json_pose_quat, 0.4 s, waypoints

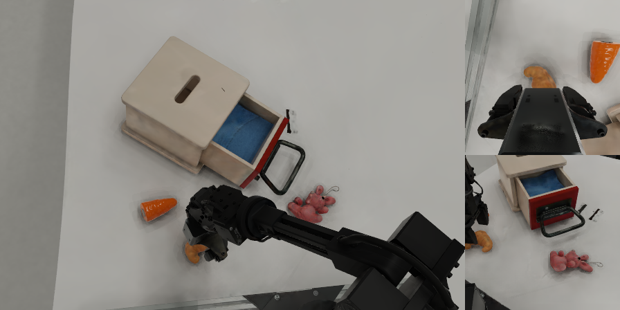R 170 147 43, -2 0 -100, 92 40 -2, 55. Camera -2 249 766, 38 -20 -90, -8 -98 18
{"arm": {"position": [0.170, 0.147, 0.043], "rotation": [0.006, -0.547, -0.837, 0.005], "gripper": 0.055}}

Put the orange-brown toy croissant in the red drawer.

{"arm": {"position": [0.173, 0.147, 0.019], "rotation": [0.001, -0.543, -0.840, 0.004], "gripper": 0.056}}
